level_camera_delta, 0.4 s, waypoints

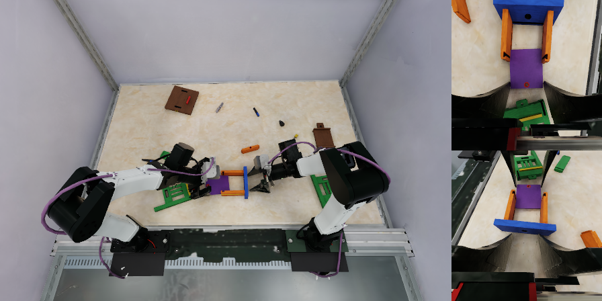R 73 840 322, -93 34 -10, -10 1 99, 59. L -92 837 313, 72 69 7, 8 2 -100, 77. Camera 862, -2 88 48, 100 3 0

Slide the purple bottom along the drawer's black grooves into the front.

R502501501500500500501 L502500496499502498488
